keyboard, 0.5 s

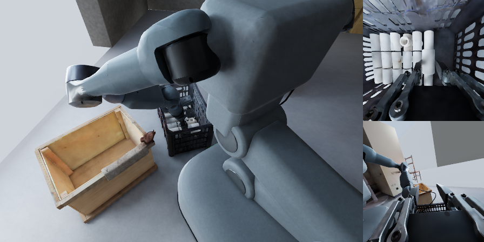R 95 423 840, -92 -6 -39, -40 15 91, 48. L 22 810 659, 27 95 18, 28 10 -96, 33. Camera 906, 0 75 66, 100 1 0

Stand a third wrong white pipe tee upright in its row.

L> s1 x11
